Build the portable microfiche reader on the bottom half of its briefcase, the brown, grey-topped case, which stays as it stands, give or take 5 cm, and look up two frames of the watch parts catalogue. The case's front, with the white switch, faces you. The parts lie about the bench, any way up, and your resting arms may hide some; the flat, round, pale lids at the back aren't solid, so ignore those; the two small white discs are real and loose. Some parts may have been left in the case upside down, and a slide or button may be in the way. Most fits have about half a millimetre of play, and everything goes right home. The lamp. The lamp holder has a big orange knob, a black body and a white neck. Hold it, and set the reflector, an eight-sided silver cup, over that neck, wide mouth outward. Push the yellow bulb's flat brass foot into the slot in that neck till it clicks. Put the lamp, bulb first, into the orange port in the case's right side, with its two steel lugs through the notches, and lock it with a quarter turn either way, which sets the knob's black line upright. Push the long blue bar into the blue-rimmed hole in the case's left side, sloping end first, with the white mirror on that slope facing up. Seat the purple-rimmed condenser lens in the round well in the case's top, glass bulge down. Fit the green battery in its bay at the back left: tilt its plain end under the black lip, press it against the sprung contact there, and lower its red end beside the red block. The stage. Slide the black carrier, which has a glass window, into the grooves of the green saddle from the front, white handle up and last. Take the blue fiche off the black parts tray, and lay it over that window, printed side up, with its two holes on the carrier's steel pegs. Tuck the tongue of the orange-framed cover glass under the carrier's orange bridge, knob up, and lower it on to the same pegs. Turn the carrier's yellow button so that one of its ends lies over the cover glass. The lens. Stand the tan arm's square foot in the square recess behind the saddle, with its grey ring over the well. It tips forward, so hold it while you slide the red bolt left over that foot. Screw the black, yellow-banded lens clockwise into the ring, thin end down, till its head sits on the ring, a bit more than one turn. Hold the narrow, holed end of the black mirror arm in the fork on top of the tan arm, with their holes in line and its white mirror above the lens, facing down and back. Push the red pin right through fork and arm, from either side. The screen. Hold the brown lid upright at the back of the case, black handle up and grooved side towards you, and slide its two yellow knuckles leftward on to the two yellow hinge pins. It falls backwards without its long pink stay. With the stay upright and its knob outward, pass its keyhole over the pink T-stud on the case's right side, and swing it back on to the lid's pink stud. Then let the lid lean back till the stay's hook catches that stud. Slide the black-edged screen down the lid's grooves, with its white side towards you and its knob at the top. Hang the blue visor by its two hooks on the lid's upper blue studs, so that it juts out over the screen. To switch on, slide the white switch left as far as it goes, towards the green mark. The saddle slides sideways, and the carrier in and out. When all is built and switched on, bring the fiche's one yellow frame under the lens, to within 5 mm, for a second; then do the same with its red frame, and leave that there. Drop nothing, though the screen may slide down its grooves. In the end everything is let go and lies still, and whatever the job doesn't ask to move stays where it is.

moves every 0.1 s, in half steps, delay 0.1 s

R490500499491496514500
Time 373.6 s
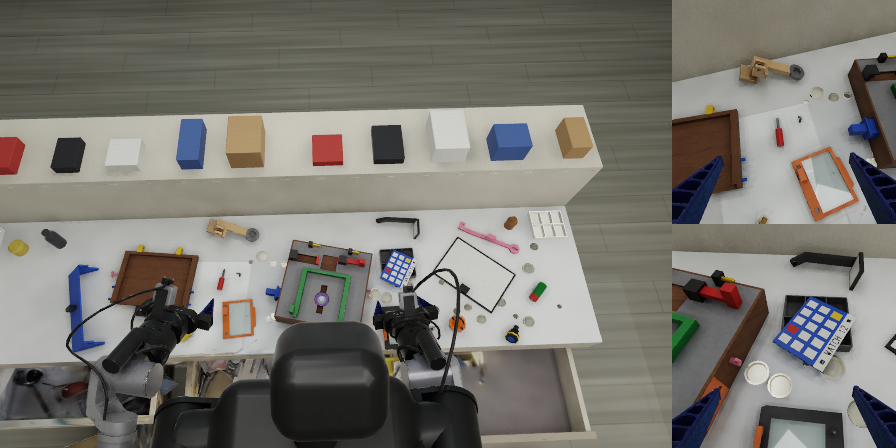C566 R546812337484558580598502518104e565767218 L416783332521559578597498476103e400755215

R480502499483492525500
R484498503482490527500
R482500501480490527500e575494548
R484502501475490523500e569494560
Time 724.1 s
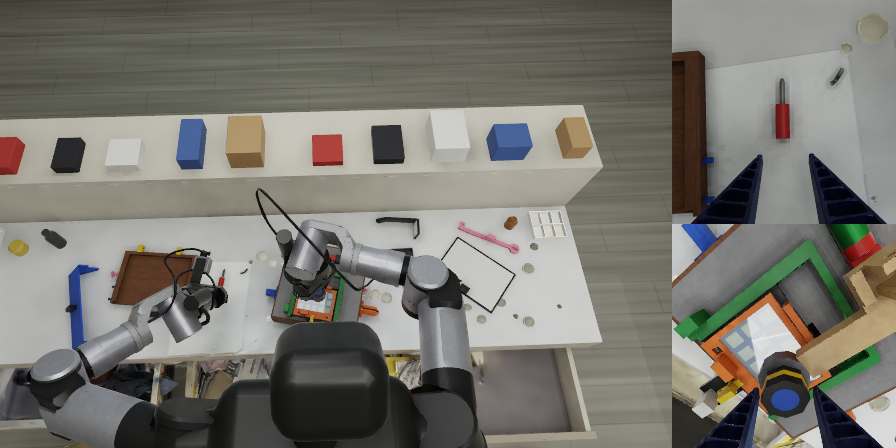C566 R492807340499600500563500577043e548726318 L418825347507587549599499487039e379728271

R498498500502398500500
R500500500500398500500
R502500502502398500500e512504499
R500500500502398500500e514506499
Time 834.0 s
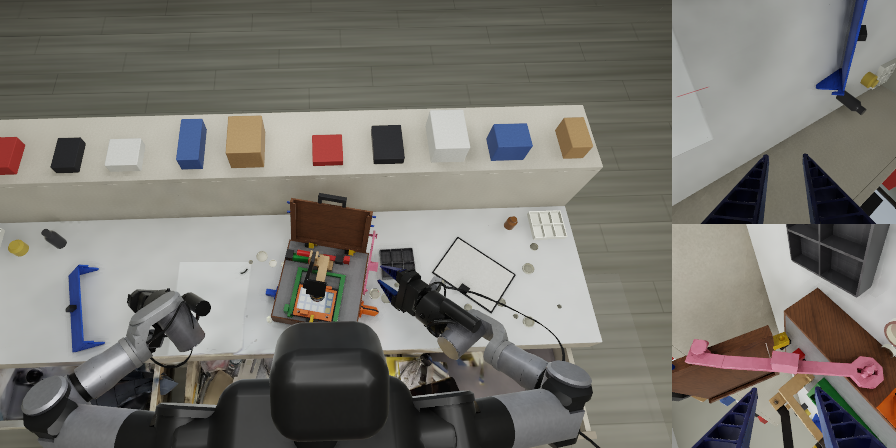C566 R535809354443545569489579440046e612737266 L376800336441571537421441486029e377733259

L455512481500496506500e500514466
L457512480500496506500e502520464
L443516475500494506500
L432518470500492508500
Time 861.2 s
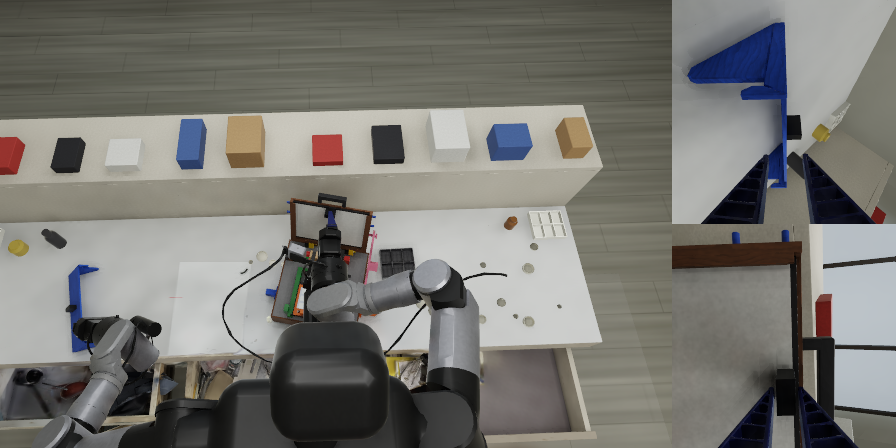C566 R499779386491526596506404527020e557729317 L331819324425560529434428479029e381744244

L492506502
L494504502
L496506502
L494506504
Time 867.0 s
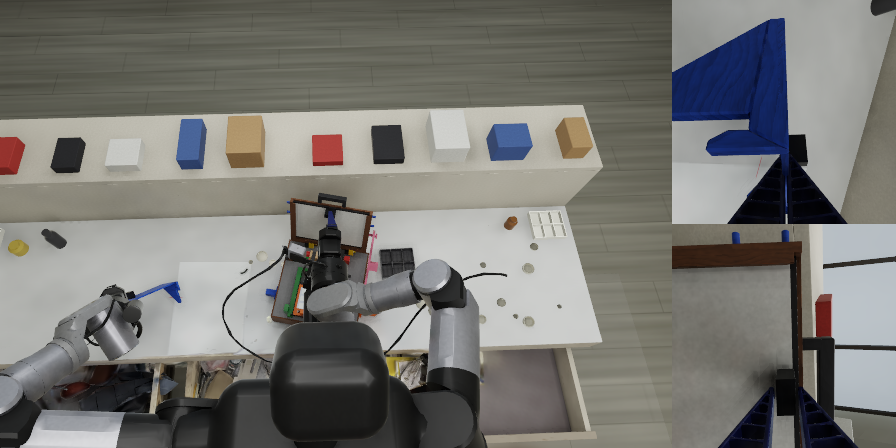C566 R499779386491526596506404527020e557729317 L367797330464585538473452583004e374691255

L542480500488536501497
L540482500490538501497
L542482502490538499497
L540482500490538499497
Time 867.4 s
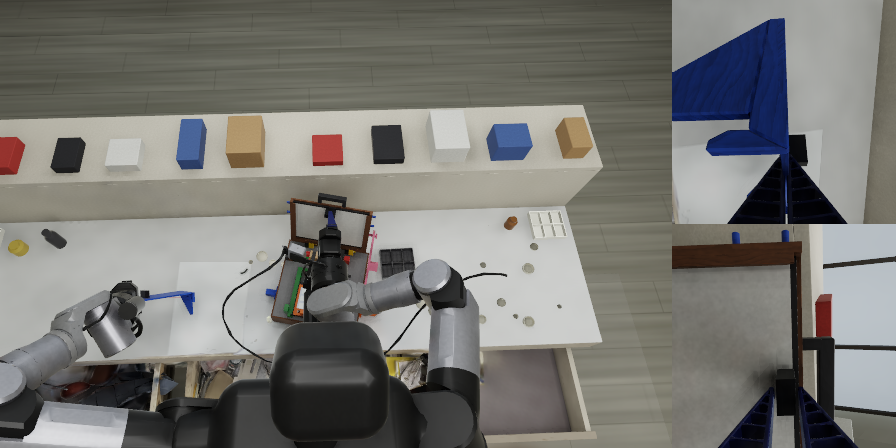C566 R499779386491526596506404527020e557729317 L376793330475589539498459591004e378681259

L542480504492538500497
L540480504494538502497
L540480504494538500497
L540480502494538500497
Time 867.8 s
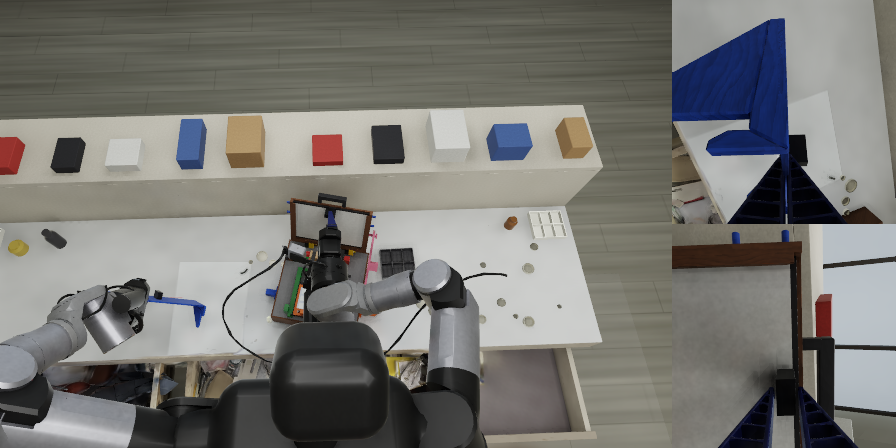C566 R499779386491526596506404527020e557729317 L385790330487591539524465590004e385672263

L536480504496538502497e554454541
L520490503498520500497e531476522
L516492501500516500497
L522490501498524500497
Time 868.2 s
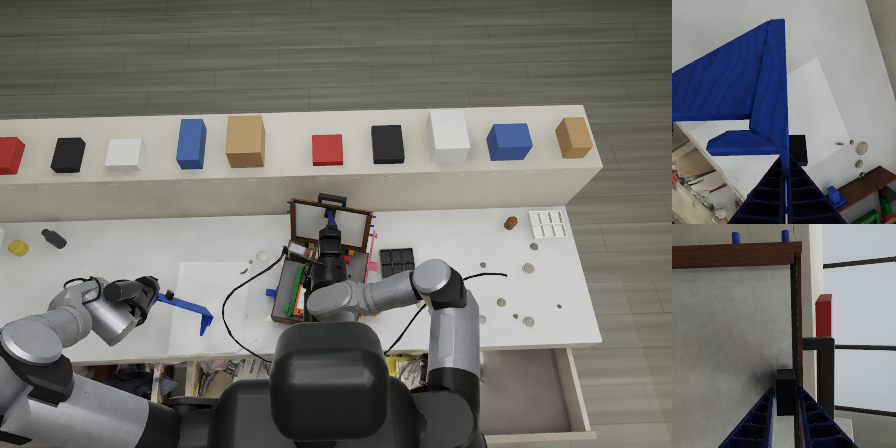C566 R499779386491526596506404527020e557729317 L392787330495592538543467584004e393664269

L524486505500522500497
L514488509502512500497
L512492505500510500497
L512494501500512500497
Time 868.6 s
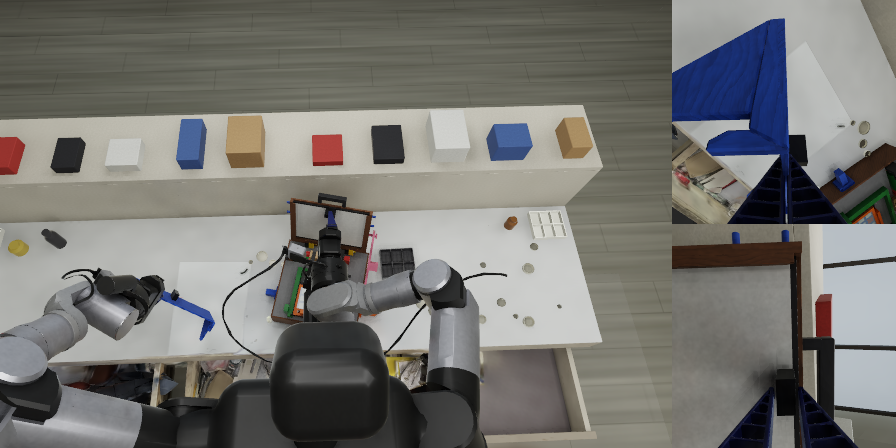C566 R499779386491526596506404527020e557729317 L395785330500593538554468578004e389666264

L512492505502512500497
L510494503500510500497
L510496503500510498497
L510494505500510498497
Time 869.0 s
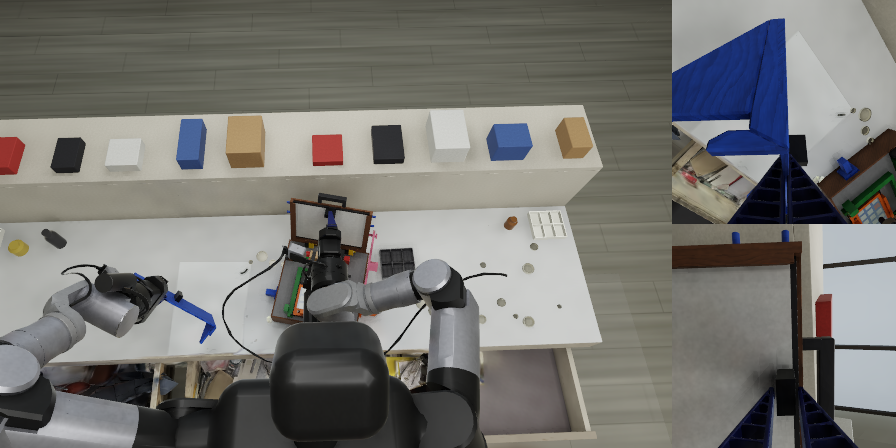C566 R499779386491526596506404527020e557729317 L398784330503593537561468573004e387668262

L508494504500508500497
L506494504
L504494504
L502496504
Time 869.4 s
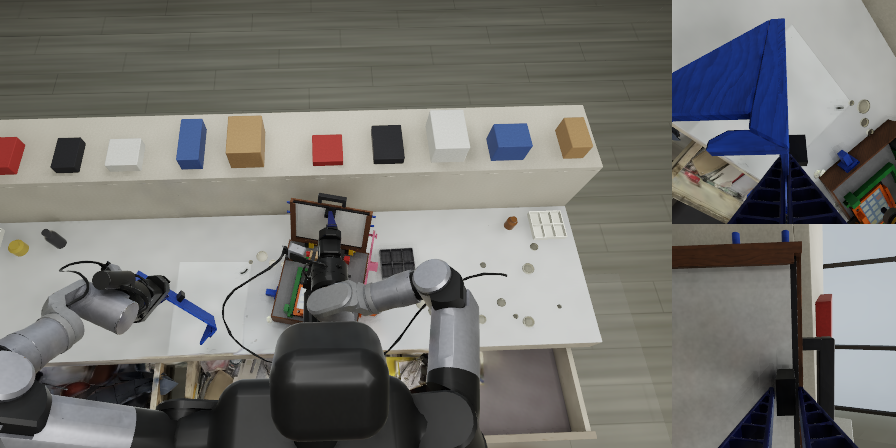C566 R499779386491526596506404527020e557729317 L399783330505593537563468571004e385669261

hold
hold
L516490503502518500497
L530482504502536500497
L536480506502538498497
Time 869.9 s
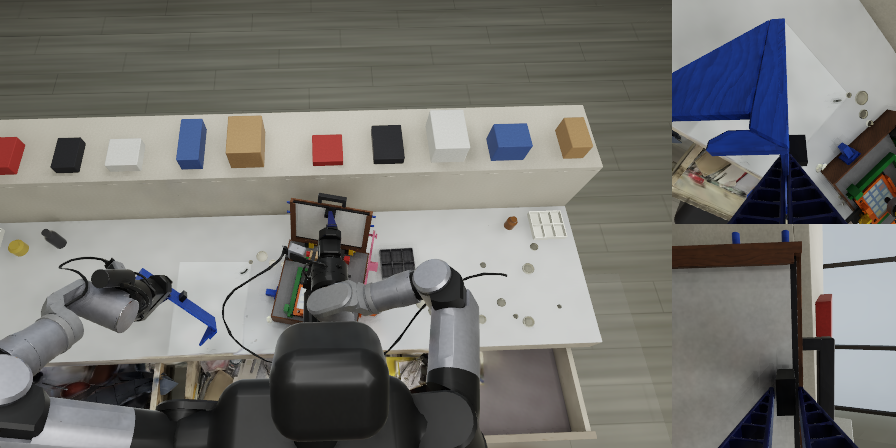C566 R499779386491526596506404527020e557729317 L402782330509593537571468563004e384670259

L536480506502536498497
L536482504502536498497
L538482504504538498497
L538480508506538498497
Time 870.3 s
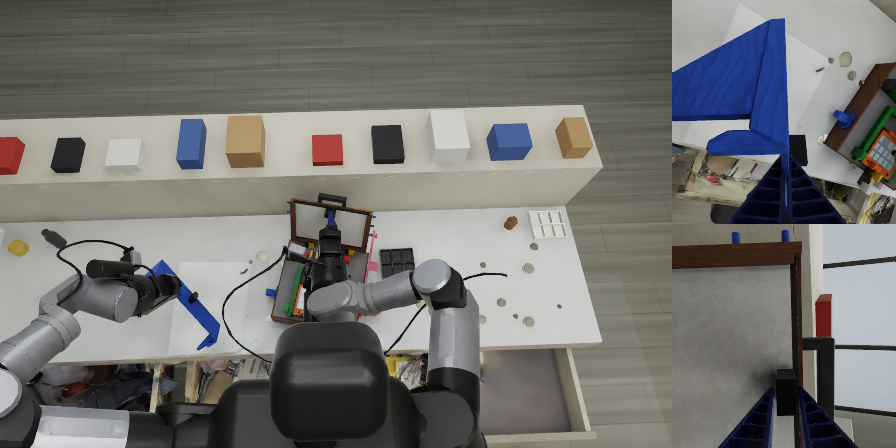C566 R499779386491526596506404527020e557729317 L409778330520592533585467541004e381675257

L538478508506536498497
L538480506506536498497
L538480506506538498497
L538480504506538498497
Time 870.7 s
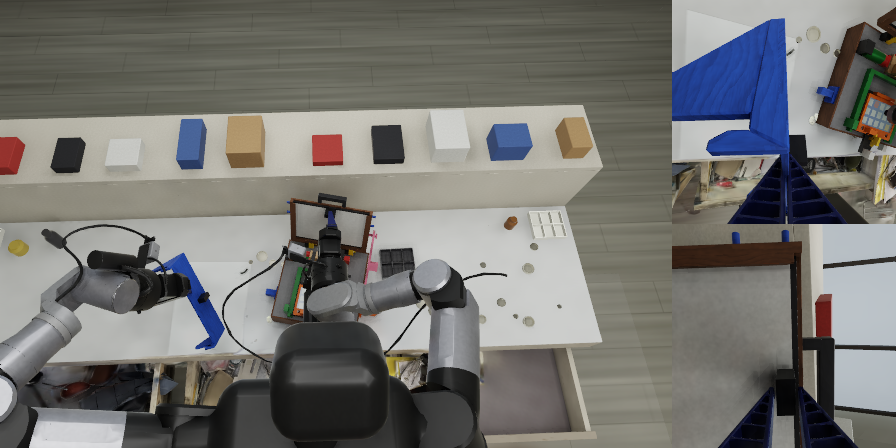C566 R499779386491526596506404527020e557729317 L417775331529591529593466514004e378681256

L536478506508538496497
L536480506508538496497
L538480506508536496497
L538478508510536497497
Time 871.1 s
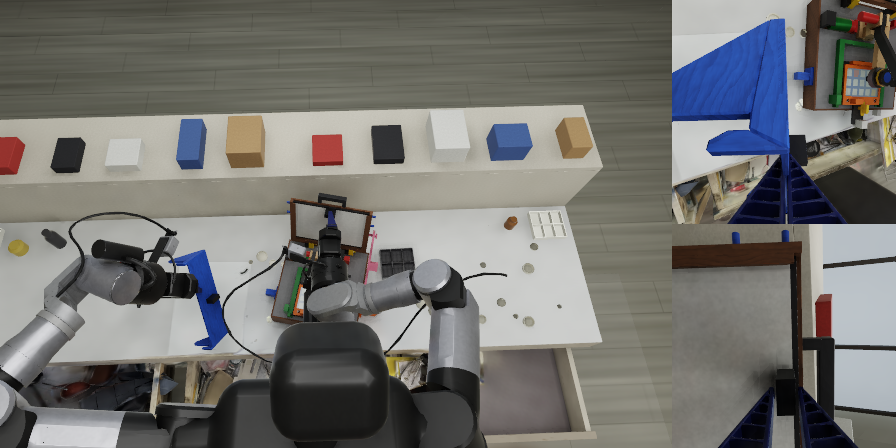C566 R499779386491526596506404527020e557729317 L425772331539589523592464485004e375691258

L536478508510536497497
L536480506510538497497
L536482504510538495497e503530524
L536482504510536495497e505524524
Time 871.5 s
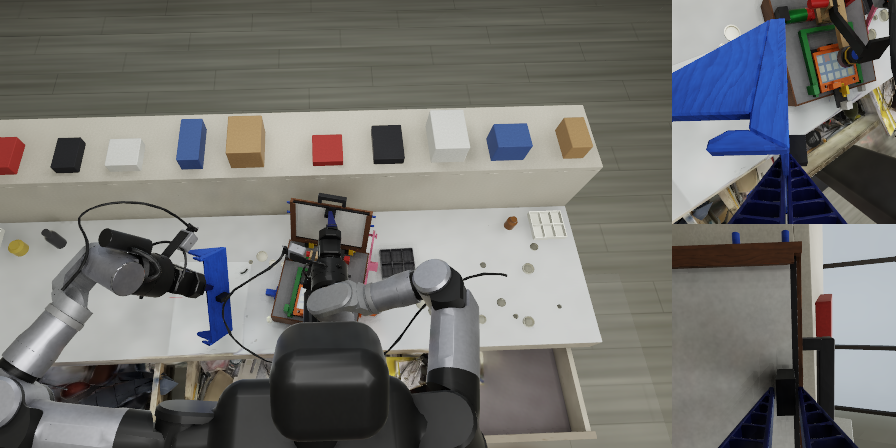C566 R499779386491526596506404527020e557729317 L432767331547587518583464458004e374702262

L536482504510534497497
L536482502512536495497
L534484502512536495497
L536484502510536495497
